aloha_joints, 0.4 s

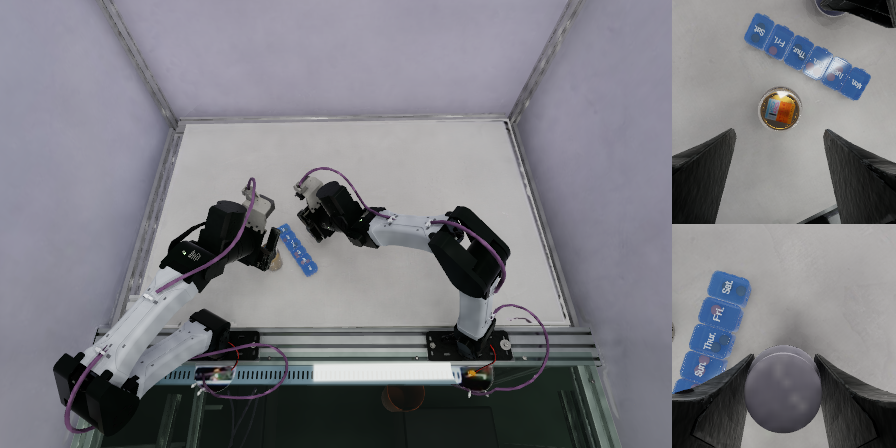R joints 50 107 65 6 0 -1, 313 75 64, 51 63 -59, 78 -62 1, 48. L joints -28 47 40 -39 1 0, 206 195 134, 61 -33 -72, -48 -88 0, 70. Camera -180 -5 941, 49 2 -87, 0 -100 -2
[-0.492, 0.816, 0.706, -0.689, 0.015, 0.002, 0.79, 0.875, 1.867, 1.126, 0.105, -0.008, -0.017, 0.55]

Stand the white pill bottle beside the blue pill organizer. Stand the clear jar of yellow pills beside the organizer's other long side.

[-0.485, 0.725, 0.818, -0.999, 0.018, 0.006, 0.80, 0.887, 1.924, 1.055, 0.209, -0.003, 0.003, 0.41]
